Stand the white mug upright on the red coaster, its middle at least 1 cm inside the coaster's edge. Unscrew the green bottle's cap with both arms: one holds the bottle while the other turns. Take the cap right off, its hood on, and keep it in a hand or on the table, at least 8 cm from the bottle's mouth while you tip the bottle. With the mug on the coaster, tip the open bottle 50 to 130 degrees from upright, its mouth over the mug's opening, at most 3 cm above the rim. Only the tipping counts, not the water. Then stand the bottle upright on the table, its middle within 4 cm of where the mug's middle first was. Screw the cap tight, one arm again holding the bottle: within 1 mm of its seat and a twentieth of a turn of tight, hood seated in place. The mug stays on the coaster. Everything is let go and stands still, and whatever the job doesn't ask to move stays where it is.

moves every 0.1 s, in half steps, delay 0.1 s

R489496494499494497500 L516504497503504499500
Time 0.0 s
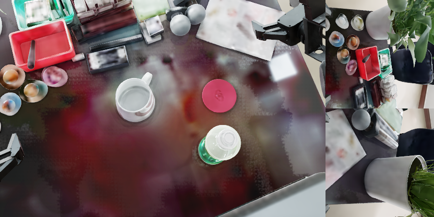C579 R564695348455559567583500555106e595659227 L418664268494559580600501507107e455651155

R479492486497488497500 L530508492504506499500
R453480471496472492500e555484517 L555518483505510498500
R434474458494460487500e572478529 L569522479508514496500
R421470447493450483500 L588530471508516494500
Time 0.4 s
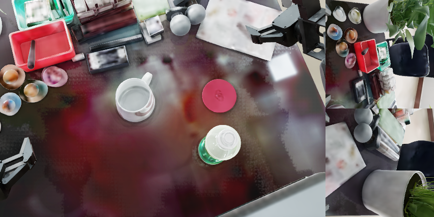C579 R557693344449562559575499566106e601657230 L426665267499555583600501501107e460648148

R410468443493446485500 L600534467508518494500e536434415
R407468444495444483500 L607536465511520493500e520424418
R405472444495444483500 L606540463509522493500
R405478444497444484500 L607542461509522493500
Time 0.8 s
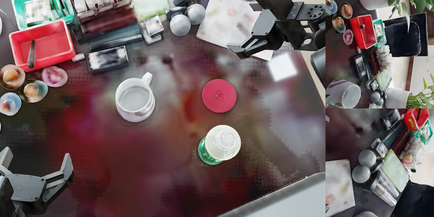C579 R539687332438572532544497590106e611652242 L445669262511546588599499488107e467637134

R405482444498442487500 L608536463510520495500
R406488442498442487500 L608538463509520493500e490456469
R407494444499444485500 L607536467509520493500e476466479
R407500444501444485500 L607536465508522494500
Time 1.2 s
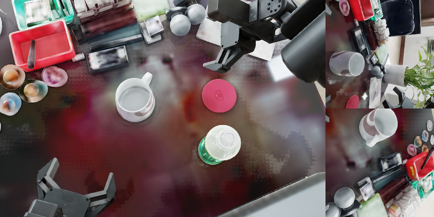C579 R522685320438578508509497600106e612647256 L464674257524539589597498475107e469628127

R406502446502442488500 L609534466511520493500
R407510444502442488500 L607532467511520493500
R406514446502444488500 L605532467511522493500e494510506
R414516449503448491500 L605530471513522494500e492518512
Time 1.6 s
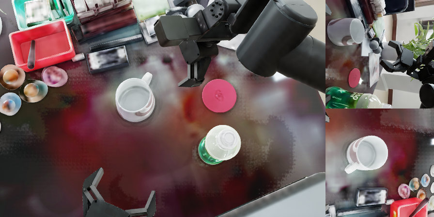C579 R501687307449584481463499593106e600642273 L488681249540529587591498459107e468627126

R422516456505454493500 L605532473512520496500
R447514469502468494500 L603536485510518495500
R467508480501480496500 L600542499510516495500
R486504493501492496500 L583544524508510496500
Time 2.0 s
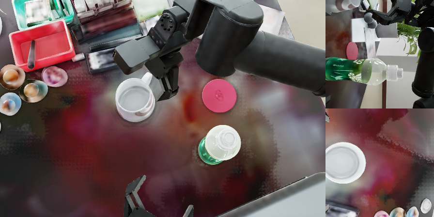C579 R488689298459586469439500579106e587641279 L506687245552521583585499447107e469631129

R494500498 L567546540505506498500e504560554
L541530540e489546545
L525520526
L511510512
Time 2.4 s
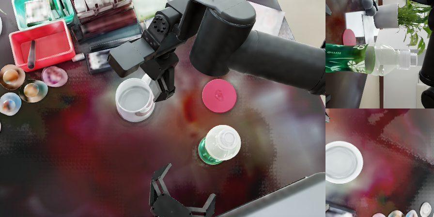C579 R486690297462587468436500577106e585640280 L520696251556517581582500443107e471642139

L504504506
hold
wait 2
R499510497 L508500507
R496518494 L514502513
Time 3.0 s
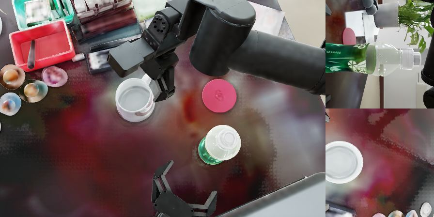C579 R486690298462587468436500577106e585640280 L521697252557517581582500442107e471644141

R491538489 L529504531
R489554483 L542506544e500528536
R489556482 L542504549e492532542
R489548483 L538506543
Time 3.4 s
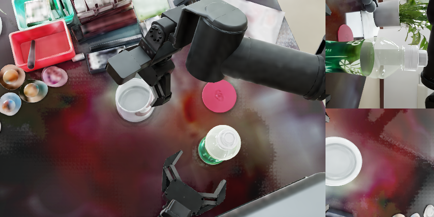C579 R484697296462587469436500577106e583642278 L527698259556517581582500443107e473647145

R486542485 L532506541
R488542485 L529506540
R490534486 L521504531e482520534
R493528489 L515504524e470518532
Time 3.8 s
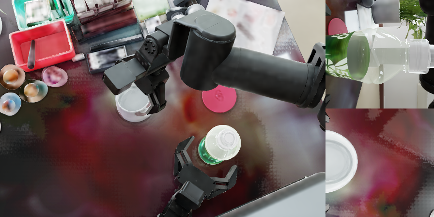C579 R482705294462587469436500577106e580644276 L533700267556517581582500443107e475652152

R496514492 L509502510
R499506496 L506500502
hold
hold
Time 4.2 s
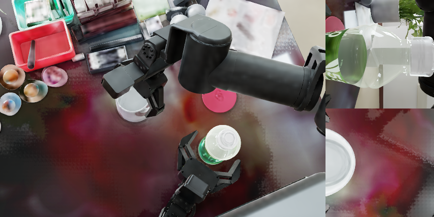C579 R481708293462587468436500577106e579645275 L535700269557517581582500443107e472654156

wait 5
R500500500500500500460 L500500500500500500460
R500500500500500500460 L500500500500500500460
R500500500500500500460 L500500500500500500460
R500500500500500500460 L500500500500500500460
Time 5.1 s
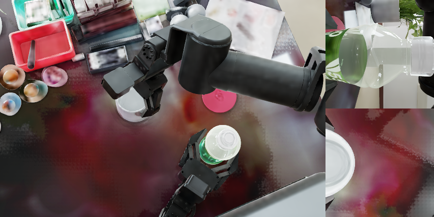C579 R481708292462587468436500577089e579645275 L535700269557517581582500442072e471654156

R500500500500500500460 L500500500500500500460
R500500500500500500460 L500500500500500500460
L500500500500500500460
L500500500500500500460
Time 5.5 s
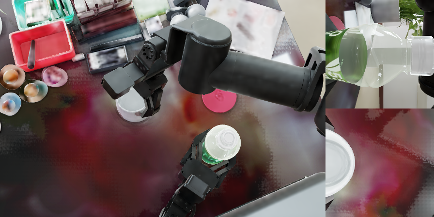C579 R481708292462587468436500577089e579645275 L535700269557517581582500442062e471654156

R502488501
R502476501
R528462504499508502490
R556454511501518503490 Le474504508
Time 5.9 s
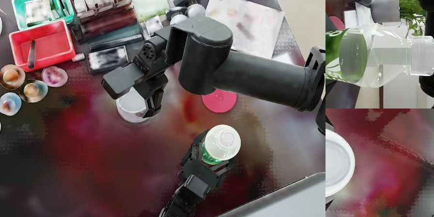C579 R482706292462587468437501578089e581645275 L535700269557517581582500442062e471654156

R588472514500528500490 Le469504510
R602488510499532502490
R611496511499536502490
R609494508500536500490
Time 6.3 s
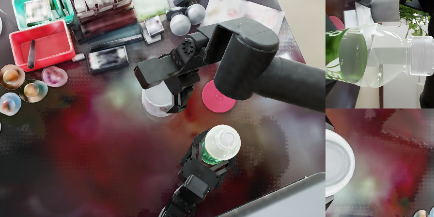C579 R500701295456587477455500589089e598645269 L535700269557517581582500442062e468655157

R609494508500534500490
R609494510499534502490 Le475502510
R606498512500534500490 Le473502510
R602502510500532500490
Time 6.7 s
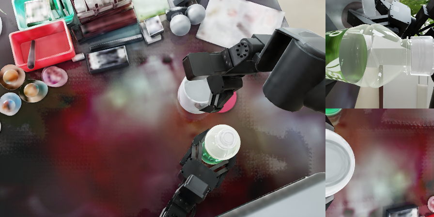C579 R522701298452587489479500598089e617643258 L535700269556517581582500443062e467655158

R566518504500520500490
R533536503500508500490
R509530499
R502518501
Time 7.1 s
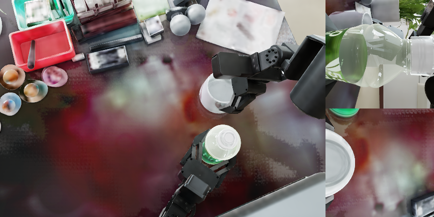C579 R534706299451587495491500600089e624641250 L535700269557517581582500442062e465655158

R497504503 Le485502506
Le485500506
hold
hold
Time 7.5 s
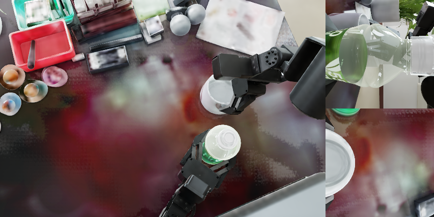C579 R534707299451587495491501600089e624641249 L535700269557517581582500442062e464655159

hold
R497500501502500501518
R497500501502500501518
R497500501500500500516
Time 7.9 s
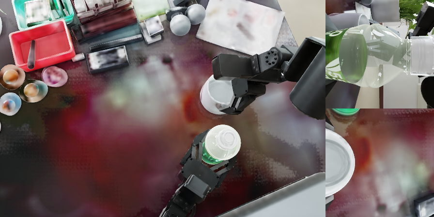C579 R534707299451587496491500600095e624641249 L535700269557517581582500442062e464655159

R500500500500500500506
hold
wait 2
R504486499
R506474500
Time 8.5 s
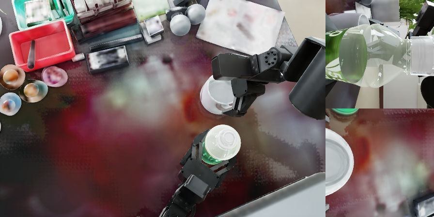C579 R534707299450587496492500600106e625641249 L535700269557517581582500442062e464655159

R513442500
R520416498
R524400487501506509496
R526396473500510517500
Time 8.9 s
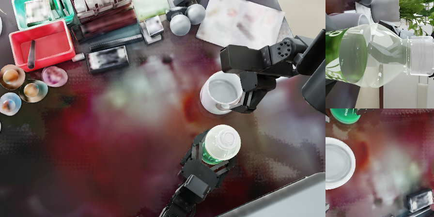C579 R537694298449586496493500600106e629638248 L535700269557517581582500442062e464655159

R531404454502516526488
R531410441501520532490
R527420423499522534485
R521424421501526534490
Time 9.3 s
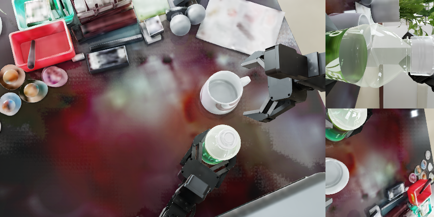C579 R541673289433574504504498600094e635633226 L535700269557517581582500442062e464655159

R502438410501528532486
R485450404502528530490
R464478414500528523489
R454504427498530518493
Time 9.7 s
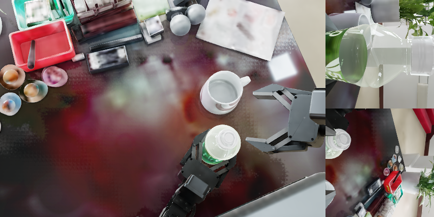C579 R540661272420556521524497597078e629625190 L535700269557517581582500442062e464655159

R449522453495522513495
R455536478494518506500
R465532498499514504500e495520509
R470524502499510504500e499520515
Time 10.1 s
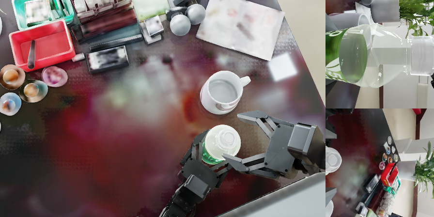C579 R531665266421551535540499592073e623618178 L535700269557517581582500442062e464655159

R484514499
R494504498
hold
hold
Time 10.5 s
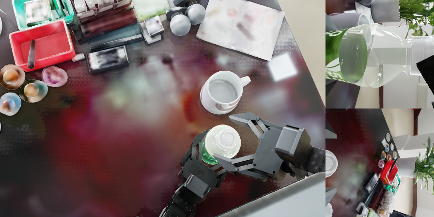C579 R528668266422550537543500590073e623620179 L535700269557517581582500442062e464655159

hold
R500500500500500500493
R499498502500500500493
R499498502500500500486
R499498502500500500486
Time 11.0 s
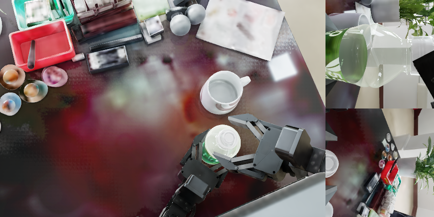C579 R529668266422550537543500590066e623621179 L535700269557517581582500442062e464655159

R499498502500500500486
R497496501502500501486
R498496499502500501486
R500500500500500500486
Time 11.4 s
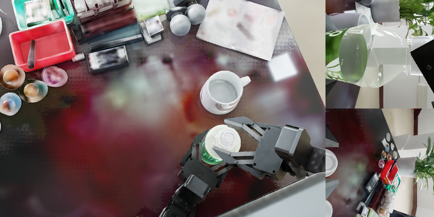C579 R528667266422550537543500590047e623621179 L535700269557517581582500442062e464655159

R501502498498500499486
R500500500500500500486
R500500500500500500493
R500500500500500500493
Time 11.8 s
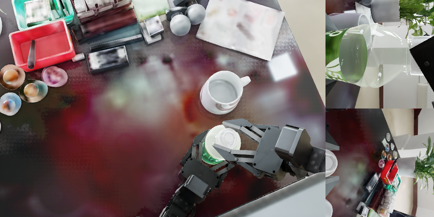C579 R528667266422550537543500590040e623621179 L535700269557517581582500442062e464655159

R501500498500490500493
R501500496500480500490
R501500496500462500490
R499500496500448500490
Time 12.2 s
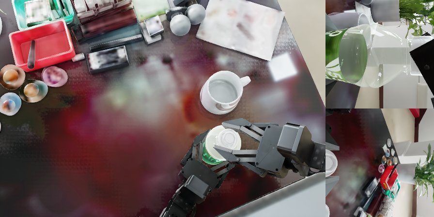C579 R528667265418550528533500594040e626623184 L535700268557517580582500442062e464655159

R499500496503434499490
R501500496503426499490 L497500503
R503500499502422501490 L497502503
R504500499502422501490 L497502503
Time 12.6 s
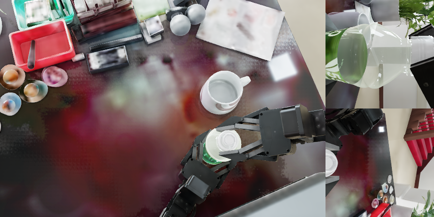C579 R528667263414550486484501599040e634631209 L536700268557517580581500442063e463655159

R504500501503422499490 L495502502
R504498501503420499490 L495502502
R504498501503422499490 L495502502
R503496503502424501490 L495500502
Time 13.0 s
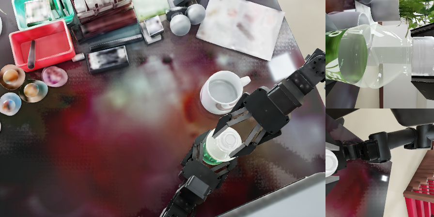C579 R530667261436550441432500573040e632636240 L536700268557517580581500442062e463655159

R503494503500430500490 L495500502
R501494503500436500490e436506598 L495500502
R499494504502450501490e451492585 L495500502
R503496503503458499490
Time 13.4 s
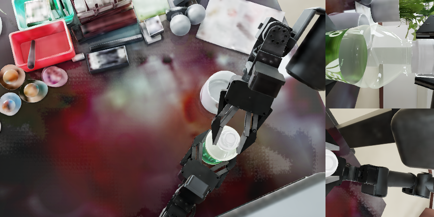C579 R531666260471550418406500533040e620640259 L535700269557517581582500442062e463655159

R501488503500474500490
R499482502501486498490
R502478501501494498490e505470534
R502476501e511466529
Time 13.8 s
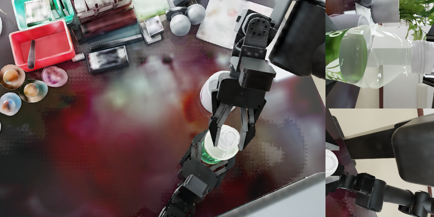C579 R531663260485550414401500517040e616637269 L535700269556517581582500443062e463655159

R501486503
R499494502
hold
hold
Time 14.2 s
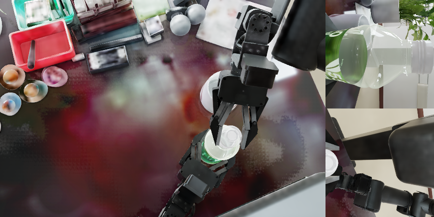C579 R531661261486550415401501516040e617633273 L535700269556517581582500443062e463655159

R508498507
R517498517
R542498542
R560496559e532452517
R578496580e540422531 L503486499
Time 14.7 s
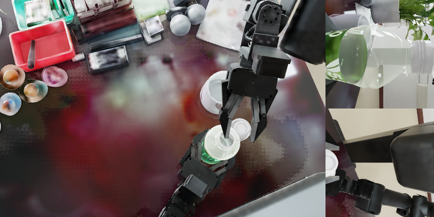C579 R537660266487549414401500515040e620629274 L535700269556517581582500443062e463655159

R589496590 L502474501
R596496595503504497490 L480446516503500503490
R596496595 L456430529506500506490
R587496585 L421440555512498513490
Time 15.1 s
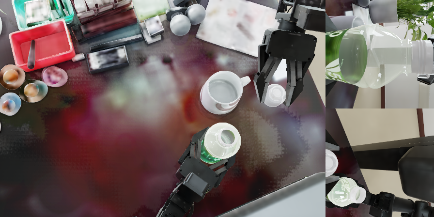C579 R555659282485549414401499517040e625612281 L532694270557518580581502442062e461654158

R581496579 L398462573513498517490
R561496562504502495490e468424544 L399474594519496526490
R546498546504502495490e469444534 L414474606525496532490
R523500525 L445480614528496535490
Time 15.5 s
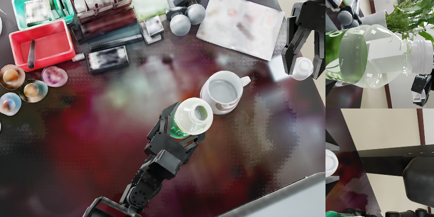C579 R567658294484549414402499518040e621597289 L515687284553519583580520444062e453655164

R507502509 L464484623530496540490
L488486625530496540490
L499486625532496543490
Re485482512 L505492608534498548490
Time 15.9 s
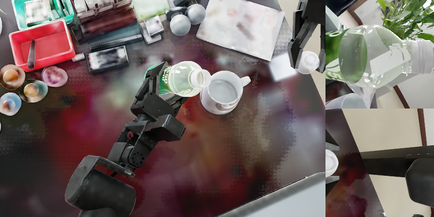C579 R569658296484550415402500518040e619594291 L508686308545516588570554454062e452659181

Re483480513 L504496592537498551490
L505504553536500555490
L507506522537502557490
L504504506537502557490
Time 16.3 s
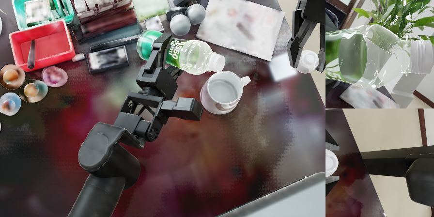C579 R569658297485550415402500518040e618592292 L509687322539509592542587474062e453660196

L501498503537502557490
Re483480513 L504484501537502557490e479492518
Re480478514 L506476500537500557490e480492516
L514464496534502550490
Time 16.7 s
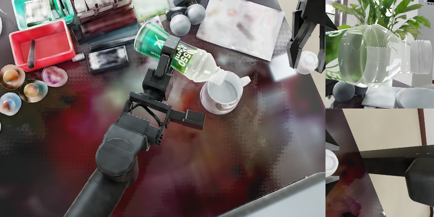C579 R569658296484550415402500518040e617591293 L508687322537501593499600499062e450658199

L520460492529502544490
L515464494522502533490
L514470496517502525490
Re483484511 L506482500510500514490
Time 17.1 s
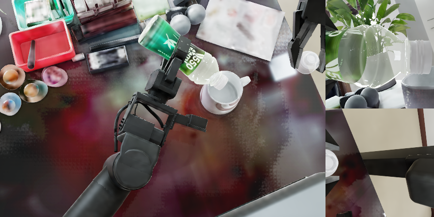C579 R569658296485550415402500518040e616590294 L511681321539495592470594518062e448658201

Re484486509 L504490501
L501494503
L501494503
L501494503
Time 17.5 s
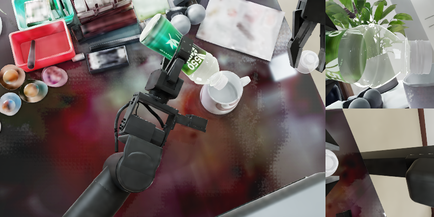C579 R569658297485550415402500518040e614588295 L512680321539494592467592520062e447657201

L501494503
L501494503
L501496503
hold
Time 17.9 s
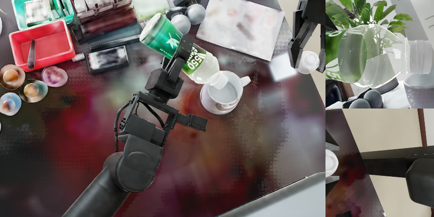C579 R569658296485550415402500518040e614588295 L512679321539494592467592520062e447657201

hold
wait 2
L495510502493500489490
L492520506486500478490
L485532507476500460490
